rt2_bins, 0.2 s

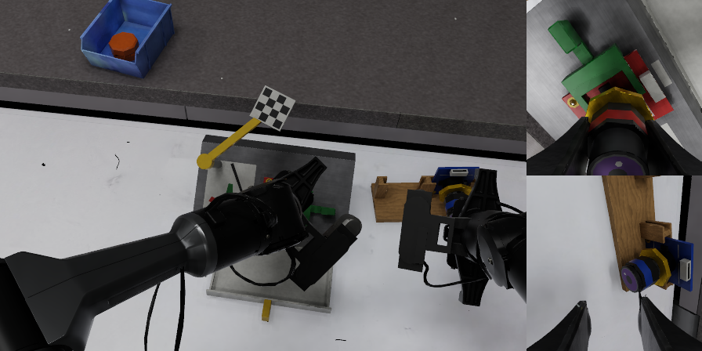R 429 -233 112, 58 1 -82, 82 2 58, 31. L 429 5 107, 58 1 -81, -66 60 -46, 34. Camera 18 -46 758, 57 10 -81, 18 -98 0

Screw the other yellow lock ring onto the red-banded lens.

0 128 128 128 128 128 128 179 128 128 128 158 133 85 255
